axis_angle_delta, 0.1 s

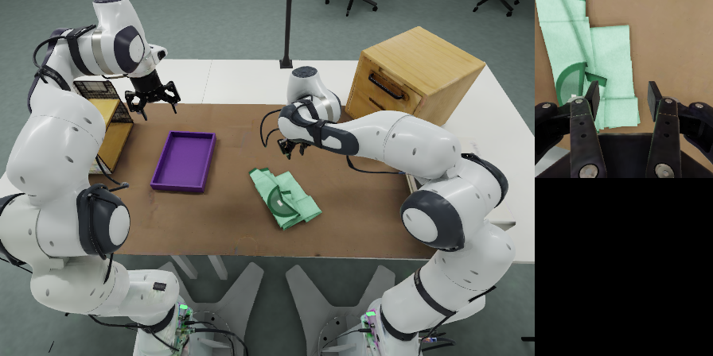R 507 -60 180, -2 0 -100, 43 -90 -1, 50. L 506 379 367, -3 -3 -100, 33 -94 2, 89. Camera -165 16 1008, 56 2 -83, 3 -100 -1

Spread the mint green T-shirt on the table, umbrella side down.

right position: -0.4 2.6 -2.3; rotation: -0.11 -0.13 0.99 4.4; gripper: 5.0
